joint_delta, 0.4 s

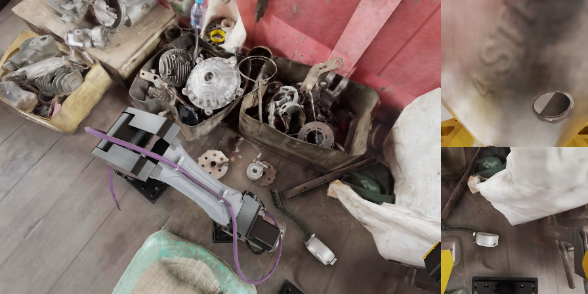R joints -20 63 90 -90 -10 -18, 197 -351 354, 48 1 -88, 0 -100 -1, 93. L joints -80 112 68 -55 3 -29, 46 17 48, -8 15 -99, -77 -63 -4, 55. Camera -9 -28 772, 30 24 -92, 62 -78 0

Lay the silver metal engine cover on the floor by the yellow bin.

L528396579338500520460
